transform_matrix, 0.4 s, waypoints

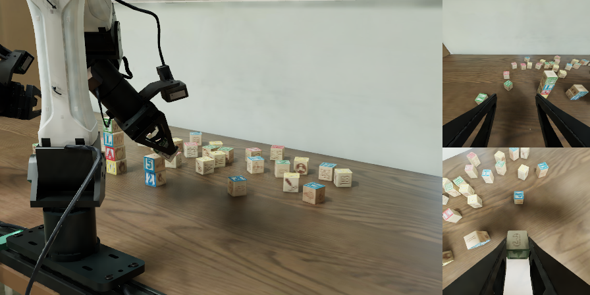R 287 -142 107, 57 -30 -76, -50 -87 -3, 30. L 248 169 153, 97 1 -25, 1 -100 0, 60. Camera -368 -766 341, 77 59 -25, 61 -79 1
right matrix: 0.650 -0.500 0.572 0.287 -0.400 -0.865 -0.302 -0.142 0.646 -0.033 -0.763 0.107; gripper: 0.030
left matrix: 0.252 0.009 0.968 0.248 0.004 -1.000 0.008 0.169 0.968 0.002 -0.252 0.153; gripper: 0.060

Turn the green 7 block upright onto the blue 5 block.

right matrix: 0.403 -0.094 0.911 0.273 0.085 -0.987 -0.139 -0.103 0.911 0.134 -0.389 0.097; gripper: 0.019
left matrix: 0.252 0.008 0.968 0.248 0.003 -1.000 0.008 0.169 0.968 0.001 -0.252 0.153
